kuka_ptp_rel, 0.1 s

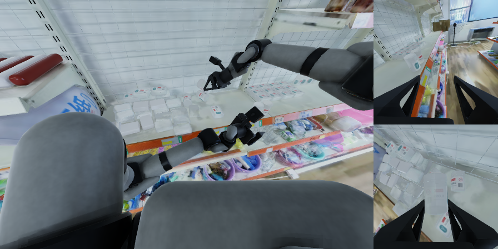R joints -73 34 -58 -75 79 50 -21, 611 -55 127, 30 59 -75, 65 -70 -30, 48. L joints -15 18 -62 -120 10 23 -3, 402 -238 67, 37 -91 -17, -93 -36 -13, 74. Torso joints 708. Base. Camera 64 62 434, 69 -1 -72, -1 -100 1

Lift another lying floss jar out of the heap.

R: PTP_REL {A1 0.00, A2 -0.10, A3 0.00, A4 0.20, A5 -0.02, A6 0.18, A7 0.00}
R: GRIP(29.7)
L: GRIP(75.3)
